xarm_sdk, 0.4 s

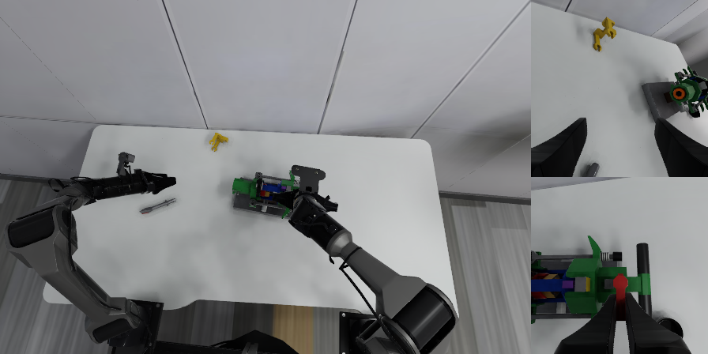R 335 -131 157, 49 -6 -87, -13 -99 -1, 8. L 393 278 89, 39 -79 -48, -41 -61 68, 70. Camera 58 -45 958, 38 3 -92, 5 -100 -1
right.set_servo_cartesian([335.4, -131.1, 157.2, -179.4, -29.5, -7.9])
right.set_gripper_position(65)
left.set_servo_cartesian([393.2, 277.9, 88.7, 125.3, -34.1, 4.7])
left.set_gripper_position(599)

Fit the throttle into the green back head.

right.set_servo_cartesian([335.1, -131.6, 149.1, -179.3, -29.4, -8.2])
right.set_gripper_position(0)
left.set_servo_cartesian([393.3, 277.9, 88.8, 125.3, -34.1, 4.7])
left.set_gripper_position(600)
